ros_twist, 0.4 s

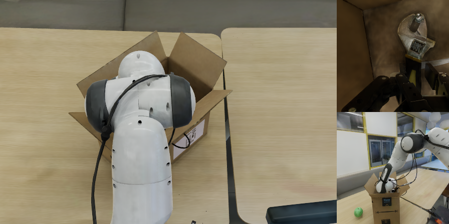R 510 71 31, -30 1 -95, 75 62 -23, 35. Camera -196 -58 1300, 57 5 -82, 9 -100 0

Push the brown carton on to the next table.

twist: {linear: {x: 0.001, y: 0.001, z: 0.002}, angular: {x: -0.01, y: 0.01, z: 0.00}}
gripper: {position: 0.047}
